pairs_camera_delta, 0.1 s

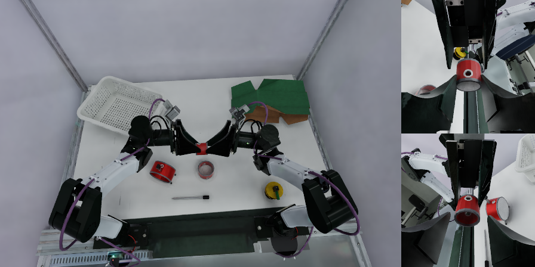R 30 41 789, -99 -12 -6, -2 -31 95, 65. L -11 42 785, 100 -4 2, 3 33 -94, 41. Camera 959, 0 -48 -88

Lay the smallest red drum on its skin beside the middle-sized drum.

R: position x=+0 y=+0 z=-2 rotation rx=+0.6 ry=-0.5 rz=-0.2 grip=-4 | L: grip=-41
